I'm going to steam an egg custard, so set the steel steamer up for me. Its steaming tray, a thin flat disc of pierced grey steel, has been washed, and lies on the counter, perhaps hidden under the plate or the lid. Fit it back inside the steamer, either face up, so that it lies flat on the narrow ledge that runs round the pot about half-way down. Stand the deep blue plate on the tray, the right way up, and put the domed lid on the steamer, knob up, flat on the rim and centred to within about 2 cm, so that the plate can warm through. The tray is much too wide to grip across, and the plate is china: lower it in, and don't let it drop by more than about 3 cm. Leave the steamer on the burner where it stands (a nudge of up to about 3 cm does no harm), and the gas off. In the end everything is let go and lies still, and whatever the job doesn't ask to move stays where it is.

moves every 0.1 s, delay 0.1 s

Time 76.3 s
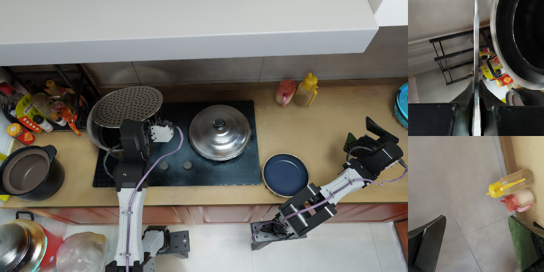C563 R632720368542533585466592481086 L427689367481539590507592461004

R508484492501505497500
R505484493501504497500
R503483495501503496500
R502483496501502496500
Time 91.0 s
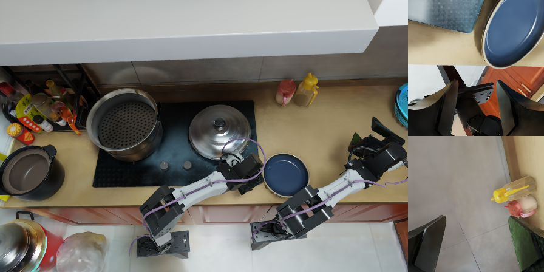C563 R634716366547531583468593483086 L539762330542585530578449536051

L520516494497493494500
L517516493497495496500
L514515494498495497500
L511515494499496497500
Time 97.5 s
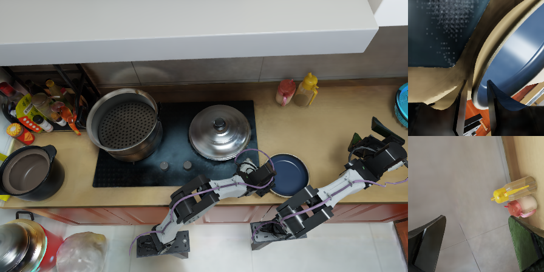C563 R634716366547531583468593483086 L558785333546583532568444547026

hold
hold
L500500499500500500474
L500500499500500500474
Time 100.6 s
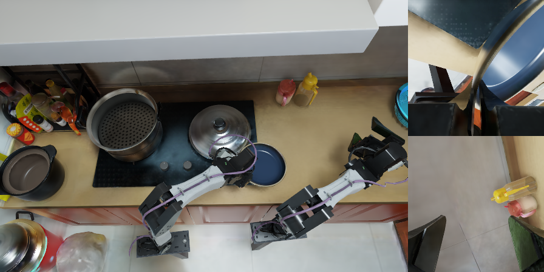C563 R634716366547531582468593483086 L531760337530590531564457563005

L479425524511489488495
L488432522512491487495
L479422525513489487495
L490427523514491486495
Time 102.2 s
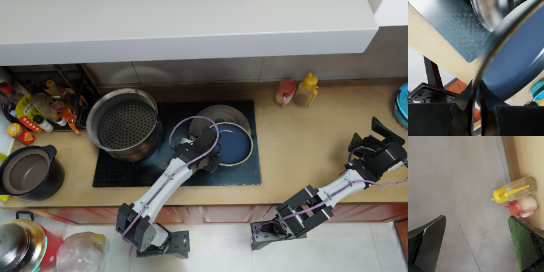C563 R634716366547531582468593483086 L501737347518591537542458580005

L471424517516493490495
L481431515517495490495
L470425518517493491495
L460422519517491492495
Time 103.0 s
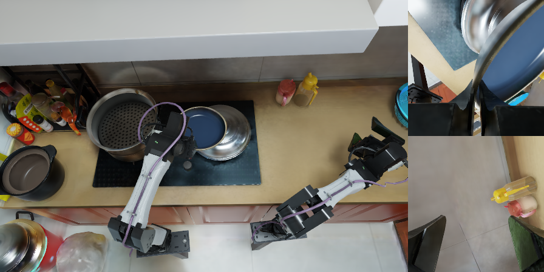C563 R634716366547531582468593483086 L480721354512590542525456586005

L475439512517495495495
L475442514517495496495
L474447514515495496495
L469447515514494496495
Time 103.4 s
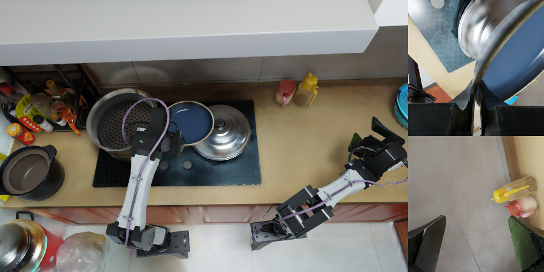C563 R634716366547531582468593483086 L469713356509589545518454587005

L475451515515495497495
L476453515515496498495
L474455515515496498495
L468454517515495498495
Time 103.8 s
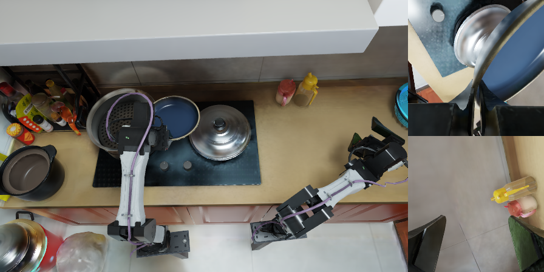C563 R634716366547531582468593483086 L459708359505589545509455589005

L474457516515495498495
L474461516515496499495
L473464516515496499495
L467466518515495499495
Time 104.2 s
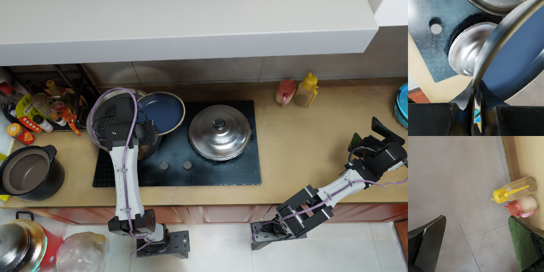C563 R634716366547531582468593483086 L448706362501589545501455589005

L473465517516496500495
L474467519517496501495
L474469520517497502495
L467470524517496502495
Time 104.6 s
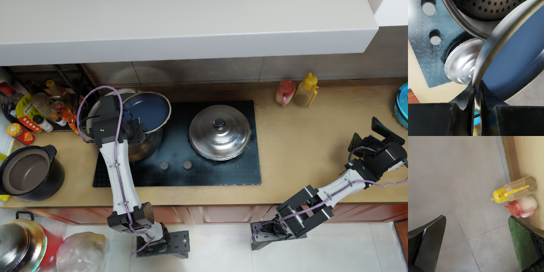C563 R634716366547531582468593483086 L437707365498590543492457590005

L472469524518497502495
L471470527519496503495
L473470527520497504495
L472471529520497504495
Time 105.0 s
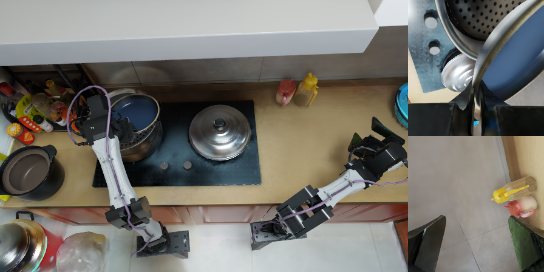C563 R634716366547531582468593483086 L427710367495591541485459590005

L471473529520497504495
L480472526519499505495
L485471525518501505495
L488472523518501504495
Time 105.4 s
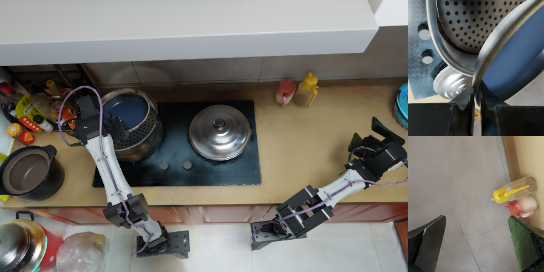C563 R634716366547531582468593483086 L419712370492590542480457588005

L487473523517501504495
L485473522517500504495
L487472522517500505495
L489472522517501505495
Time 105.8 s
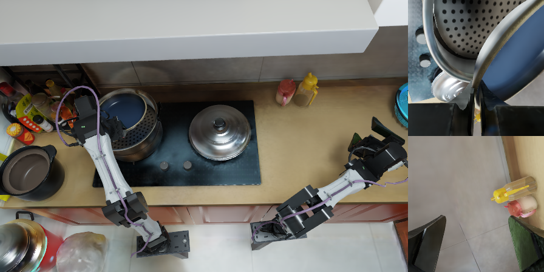C563 R634716366547531582468593483086 L416714371491590542478457588005

L489472521517501505495
L488473521517501505495
L489472520516501505495
L492471520516501505495
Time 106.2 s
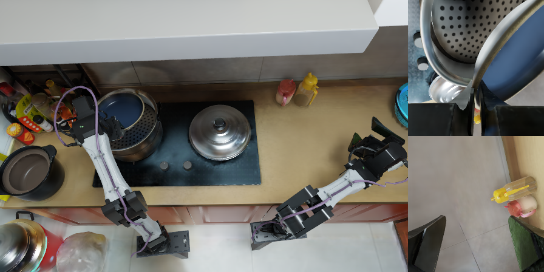C563 R634716366547531582468593483086 L414715372491590542477457587005

L494469519517502505495
L495467518517502505495
L495467518517502505495
L496466517517502505495
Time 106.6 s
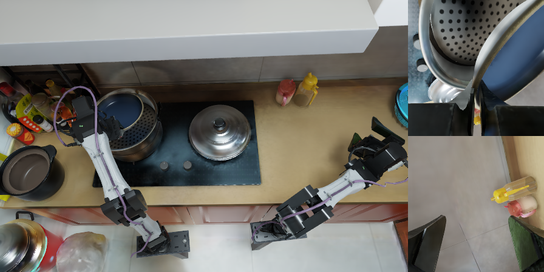C563 R634716366547531582468593483086 L413715373491590542477457587005

L496467516516502505495
L497469514515501505495
L498472510513501504495
L498476506510500504495
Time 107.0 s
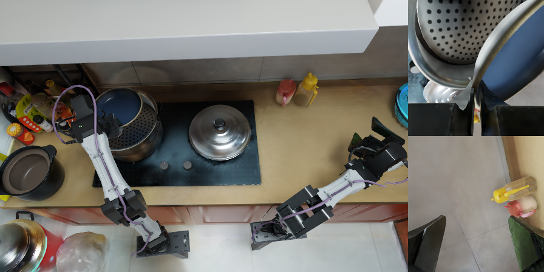C563 R634716366547531582468593483086 L412713376490587548478451584005

L500481502507500503495
L500486499504500502495
L500493498
hold
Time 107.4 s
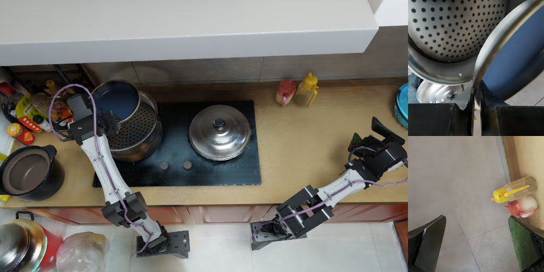C563 R634716366547531582468593483086 L412707377488583555480444580005

L500504500
L500505500
L500505500
L500505500
L500504500
L500504500
L500504500
L500504500
L500504500
L499518501496500499495
L499531502494500499495
L499544502493500498495
L499548502493500499495
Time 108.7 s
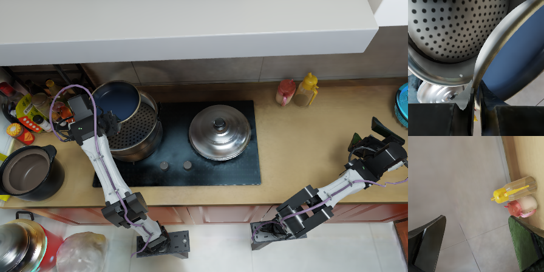C563 R634716366547531582468593483086 L412711377489584553479446582005

L498542502496499500495
L497533504499499502495
L497519504502499503495
L497514502503500504495
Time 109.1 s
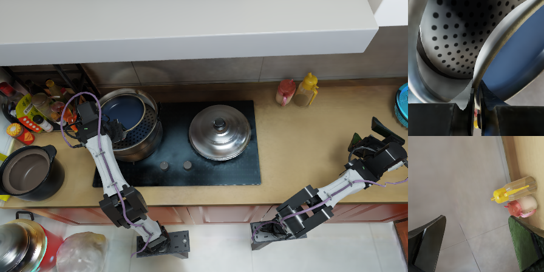C563 R634716366547531582468593483086 L412728377493589545477455586005

L498512501504500504495
L499513499503500504495
L500509499502500503495
L499508499502499503495
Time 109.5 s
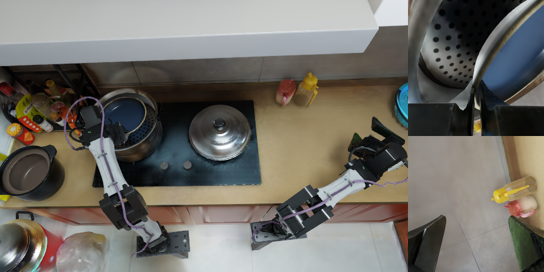C563 R634716366547531582468593483086 L411733378492588546477453586005

L499507499502500503495
L500508498502500503495
L500507497
L500506497
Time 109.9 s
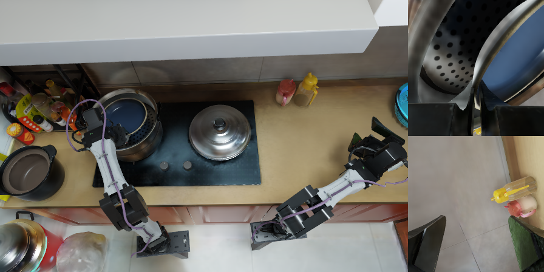C563 R634716366547531582468593483086 L411736378491588547478453585005

L500506497
L500506497
L501505497
L501502497
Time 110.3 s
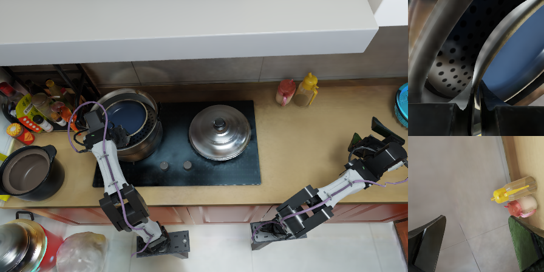C563 R634716366547531582468593483086 L411739378491588547478452585005

L501499497
L501499496
L501500495
L501500495
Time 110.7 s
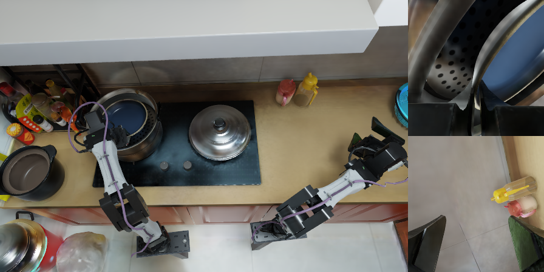C563 R634716366547531582468593483086 L411739379491587548478451585005

L501500496
L501500497
hold
hold
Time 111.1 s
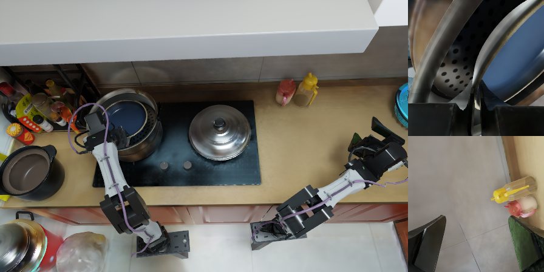C563 R634716366547531582468593483086 L411739377489587548478451584005

hold
hold
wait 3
L500501500499500499515
L500500500499500499515
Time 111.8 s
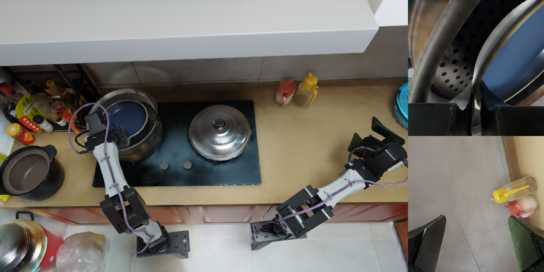C563 R634716366547531582468593483086 L411739378489587548479451584006

L501501499499500499512
L502507496496499498500
L503513493493499497500
L503514492493499496500
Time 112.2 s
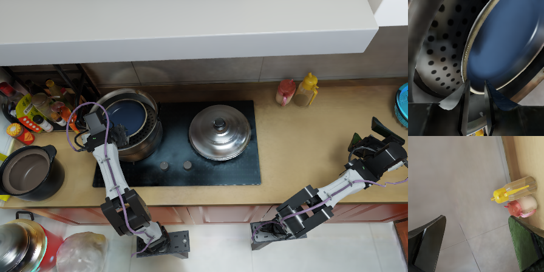C563 R634716366547531582468593483086 L410735379487583553481445581019

L504506488493499496500
L505497484493499497500
L506481480496499498500
L506467477499500499500
